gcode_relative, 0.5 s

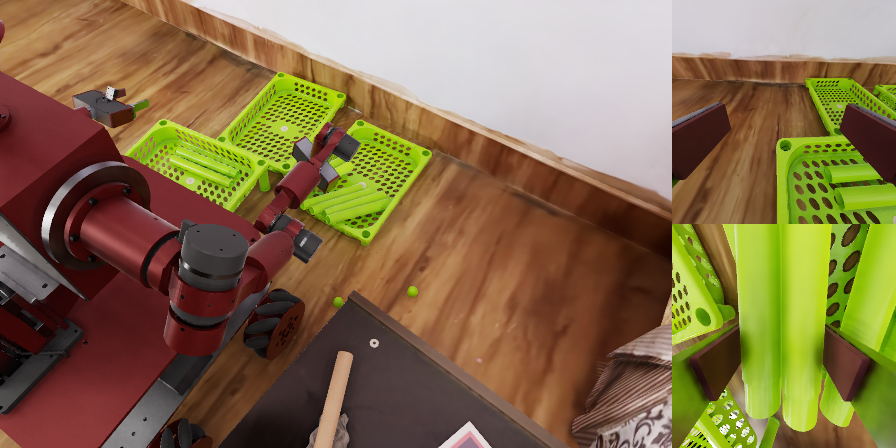R 601 -136 104, 10 28 -96, -27 -92 -29, 56. L 475 429 271, 94 1 -33, 2 -100 1, 92. Camera -158 -702 1229, 48 30 -82, 53 -85 0

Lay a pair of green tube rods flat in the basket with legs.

T1 G91 G1 X-0.7 Y1.9 Z38.9 A-0.4 B0.8 C-0.2 S14.9
